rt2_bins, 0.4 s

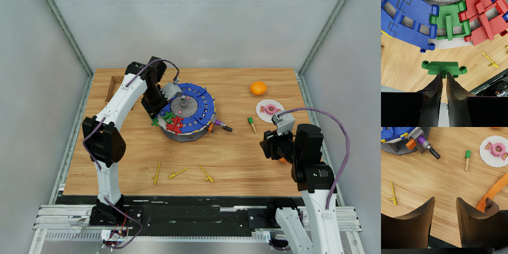R 218 -251 217, 77 33 -54, 40 -92 1, 36. L 365 172 162, 8 -13 -99, -83 -55 0, 6. Camera -142 -3 941, 50 2 -86, 2 -100 -2

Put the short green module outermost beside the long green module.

0 128 128 128 128 128 128 150 131 117 122 127 128 134 255
